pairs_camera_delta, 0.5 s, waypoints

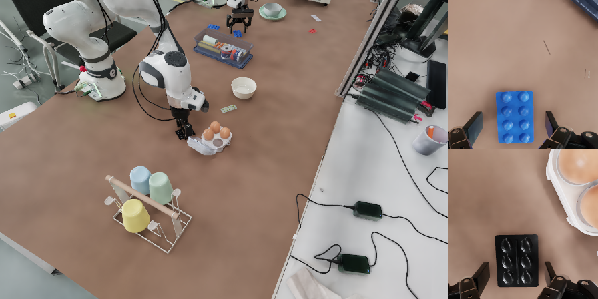R -173 -73 1078, -4 59 81, 49 72 -50, 72. L 82 -708 1552, -4 59 81, -99 9 -12, 80. Camera 848, 4 -59 -81

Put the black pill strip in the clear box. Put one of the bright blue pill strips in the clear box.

R: position x=+0 y=+0 z=+0 rotation rx=+0.2 ry=+0.1 rz=+0.0 grip=-3 | L: position x=-1 y=-2 z=+0 rotation rx=+0.5 ry=+0.1 rz=+0.2 grip=-4
